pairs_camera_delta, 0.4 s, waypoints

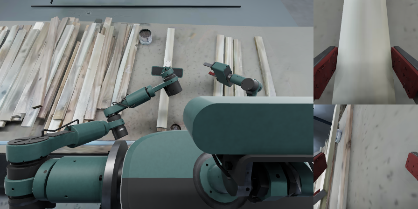R 307 -211 873, -52 -47 72, 57 43 70, 80. L 60 -194 858, 7 -25 97, 99 9 -5, 49. Camera 759, 0 -45 -89

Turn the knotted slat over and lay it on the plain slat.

R: position x=+0 y=+0 z=+0 grip=+1 | L: position x=+0 y=+4 z=+8 rotation rx=+0.0 ry=+0.1 rz=-0.2 grip=-42
